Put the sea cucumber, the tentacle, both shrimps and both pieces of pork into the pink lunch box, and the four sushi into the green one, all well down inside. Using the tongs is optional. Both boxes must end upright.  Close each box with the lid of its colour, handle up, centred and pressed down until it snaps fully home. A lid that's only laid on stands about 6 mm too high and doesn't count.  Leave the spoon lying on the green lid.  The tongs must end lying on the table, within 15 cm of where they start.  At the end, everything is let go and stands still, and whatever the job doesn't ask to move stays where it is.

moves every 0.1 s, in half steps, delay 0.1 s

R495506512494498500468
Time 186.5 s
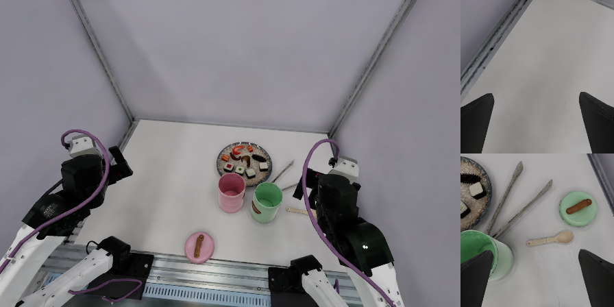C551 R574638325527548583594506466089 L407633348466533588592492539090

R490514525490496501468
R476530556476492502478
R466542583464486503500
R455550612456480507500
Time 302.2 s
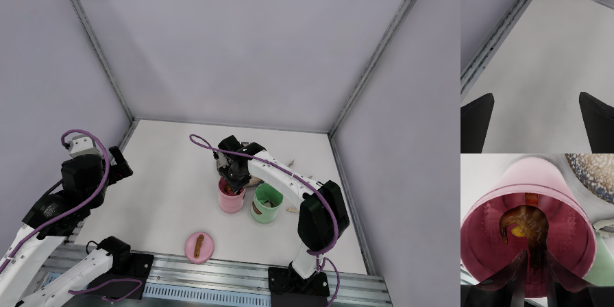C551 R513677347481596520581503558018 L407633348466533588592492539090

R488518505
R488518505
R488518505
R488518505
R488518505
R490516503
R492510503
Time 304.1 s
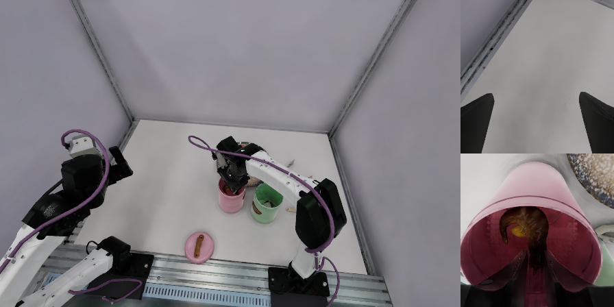C551 R511679348481596520581504559018 L407633348466533588592492539090

hold
hold
R500500500500500500514
R500500500500500500508
R500500500500500500507
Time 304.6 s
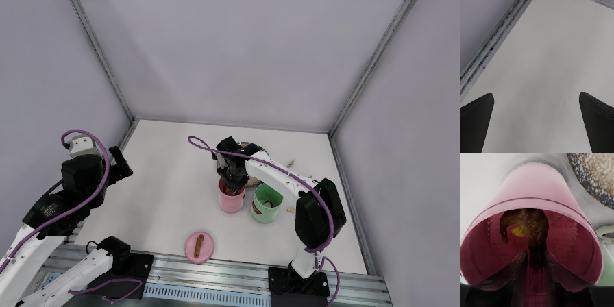C551 R511679348481596520581504559023 L407633348466533588592492539090

hold
hold
hold
hold
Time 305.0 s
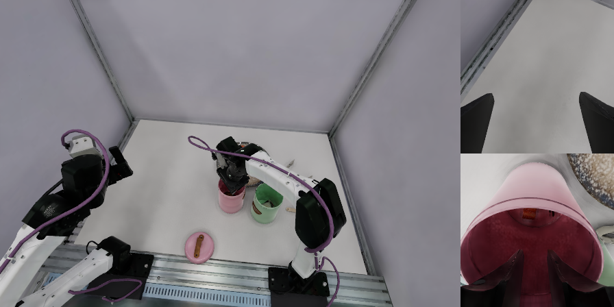C551 R511679348481596520581504559026 L407633348466533588592492539090

R500488502
R498476502
R495444508
R491412513
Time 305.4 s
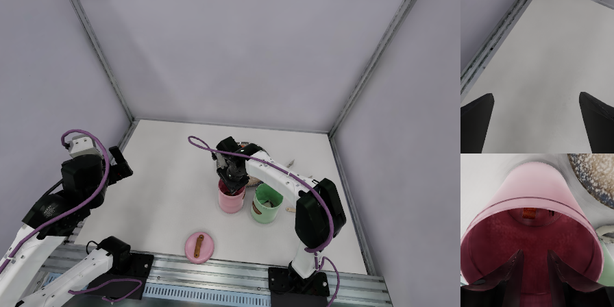C551 R511679348481596520581504559026 L407633348466533588592492539090

R496388528
R508386531500500500500
R543418561498496500500
R575448590498492498500
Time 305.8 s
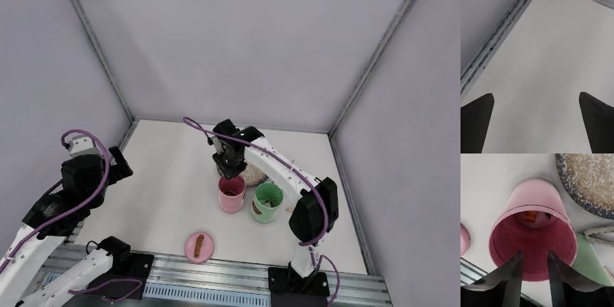C551 R507663355477594524580504560026 L407633348466533588592492539090

R603496616496486498500
R608526628498478498500
R595558617498466500500
R581570612500456502500
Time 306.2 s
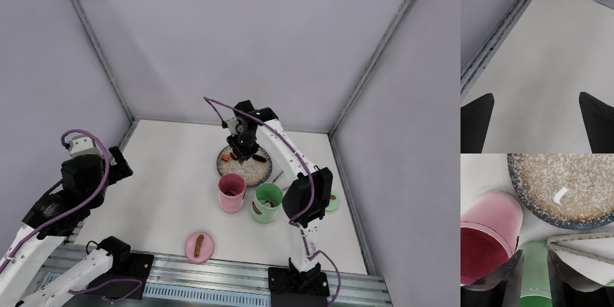C551 R519661372477594524579504561026 L407633348466533588592492539090

R573576611504454506500
R567576617509454511500
R561570612513458515500
R561564608518462519500
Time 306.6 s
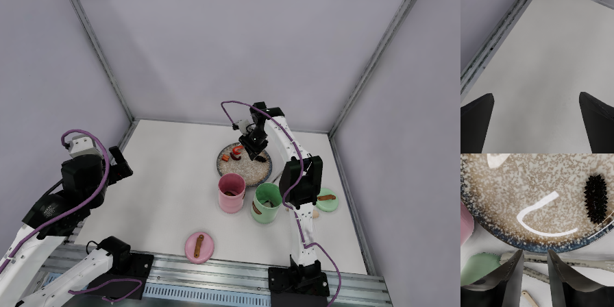C551 R533679391473595515565507575026 L407633348466533588592492539090

R549548588518468519500
R538532575519472519500
R522512556517480515500
R515500541515486513500
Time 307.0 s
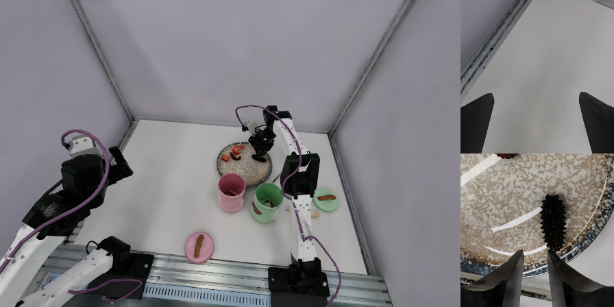C551 R541691404465593515555507583026 L407633348466533588592492539090

R506488526511492509500
R503484518509494507500
R503482514507498508500
R505484512504500506500
